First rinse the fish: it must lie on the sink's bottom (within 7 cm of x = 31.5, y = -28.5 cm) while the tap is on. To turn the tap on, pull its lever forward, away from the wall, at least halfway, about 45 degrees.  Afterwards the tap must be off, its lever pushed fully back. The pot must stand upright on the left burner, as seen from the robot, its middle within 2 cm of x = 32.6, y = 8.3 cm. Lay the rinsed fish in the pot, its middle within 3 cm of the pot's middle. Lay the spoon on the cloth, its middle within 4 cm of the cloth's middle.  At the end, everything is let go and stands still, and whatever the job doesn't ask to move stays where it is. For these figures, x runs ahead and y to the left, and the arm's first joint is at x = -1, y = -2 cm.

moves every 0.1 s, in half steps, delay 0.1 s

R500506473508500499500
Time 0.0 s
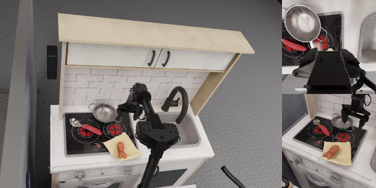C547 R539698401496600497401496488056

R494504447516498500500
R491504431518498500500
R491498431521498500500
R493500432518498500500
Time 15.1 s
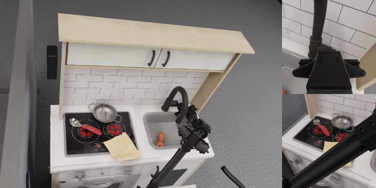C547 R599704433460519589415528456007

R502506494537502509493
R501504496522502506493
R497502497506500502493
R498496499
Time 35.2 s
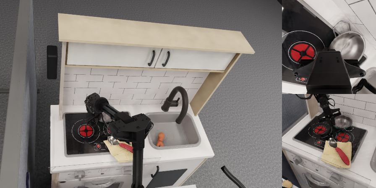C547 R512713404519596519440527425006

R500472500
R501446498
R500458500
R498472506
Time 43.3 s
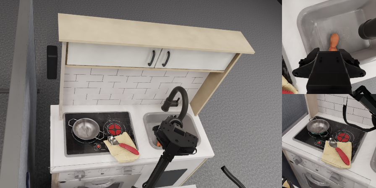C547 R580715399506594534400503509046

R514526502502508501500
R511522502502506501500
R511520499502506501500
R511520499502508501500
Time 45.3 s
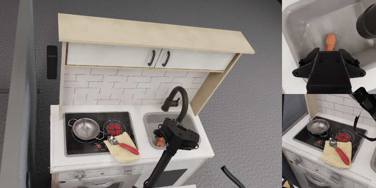C547 R584722402508592539401502515046

R503560521516500500500
R503556521514500499500
R502532513507502501460
R500514503500502503460
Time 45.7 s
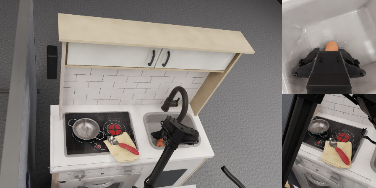C547 R584731405507588548401501513039

R502502501500502500467
R502500501500502500484
R499498502502500501484
R499500502500498500484
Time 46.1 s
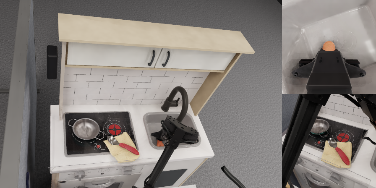C547 R584732406507588548401501514016

R498474493
R498446487
R495416482
R489396477
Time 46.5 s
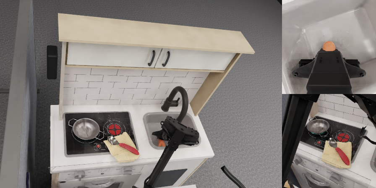C547 R585725404508588546401501515016

R477394475
R470396474
R478436483
R488474495
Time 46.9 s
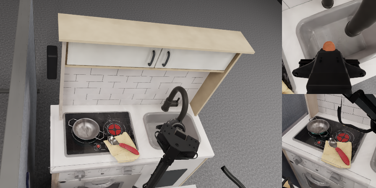C547 R583705400510586549401502516016

R493496496
R491504495
R491504495
R491504495
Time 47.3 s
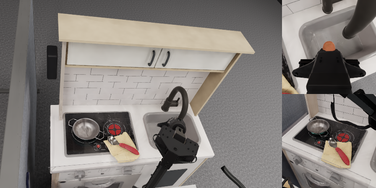C547 R582705399510586549401502516016

R494500498
R497502497
hold
hold
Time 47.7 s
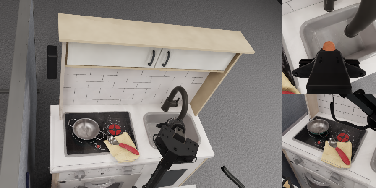C547 R582706399509587548401502515016

R473498497500498500490
R445498496500496500490
R428492498501490498490
R424488502504488498490
R425488501504490498490
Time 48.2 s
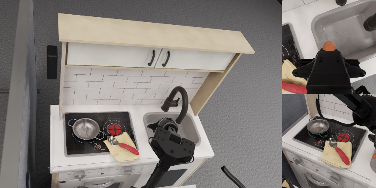C547 R569706397506589546401500512016

R452490503504492498490
R449490503504490498490
R439490500504492498490
R423490499504490498490
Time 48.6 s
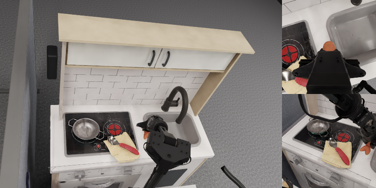C547 R558706396504589546400500509016

R445492502504490498490
R445492502504488498490
R436492500503492500490
R422490498504488498490
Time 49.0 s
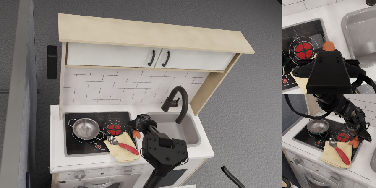C547 R548705396503588547400501505016

R445492499503490500490
R443492498503490500490
R435492498502492501490
R420490497503488500490
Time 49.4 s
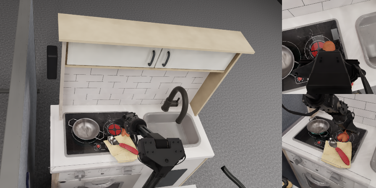C547 R535705395501588547400501500016

R445492499503490500490
R442490502503490500490
R432490501502492501490
R418490500503488503490
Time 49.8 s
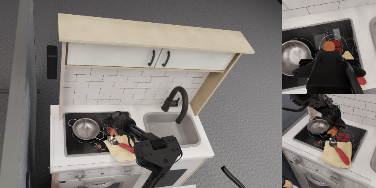C547 R523702395499587549400501495016

R445496499502492501490
R446502498501490498490
R433504500501490498490
R430504497500488500490
